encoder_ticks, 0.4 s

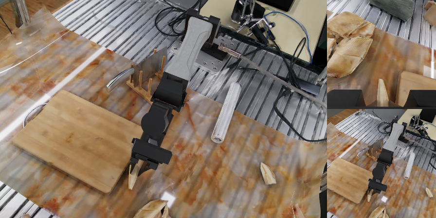R joints 9 148 128 -25 2 -14, 635 79 45, 72 7 -69, 29 -93 21, 18. Camera 935 235 800, -56 -21 -80, -50 85 13
2147,3726,3506,1768,2073,1885,18

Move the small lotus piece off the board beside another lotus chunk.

2154,3753,3514,1779,2090,1895,12
